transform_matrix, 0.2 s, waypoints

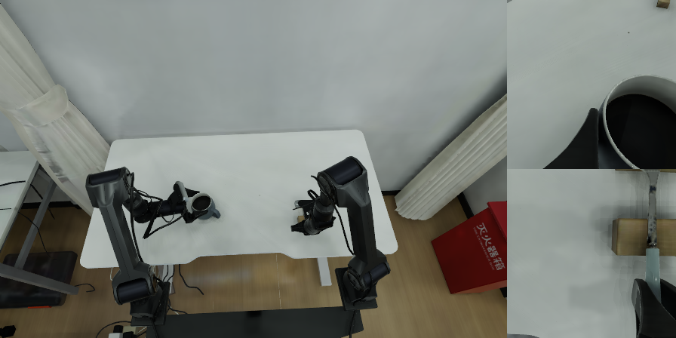R 216 -219 37, 20 0 -98, 5 -100 1, 10. L 331 185 80, 32 -82 -48, -93 -38 2, 84. Camera -144 -4 1079, 52 -2 -85, -6 -100 -1
right matrix: 0.978 0.046 0.203 0.216 0.046 -0.999 0.002 -0.219 0.203 0.007 -0.979 0.037; gripper: 0.010
left matrix: 0.200 -0.927 0.318 0.331 -0.441 -0.375 -0.815 0.185 0.875 0.023 -0.484 0.080; gripper: 0.084

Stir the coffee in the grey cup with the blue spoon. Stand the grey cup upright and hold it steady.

right matrix: 0.977 0.051 0.209 0.216 0.052 -0.999 0.000 -0.220 0.209 0.011 -0.978 0.037; gripper: 0.000
left matrix: 0.200 -0.926 0.320 0.331 -0.441 -0.377 -0.815 0.185 0.875 0.022 -0.484 0.080; gripper: 0.070
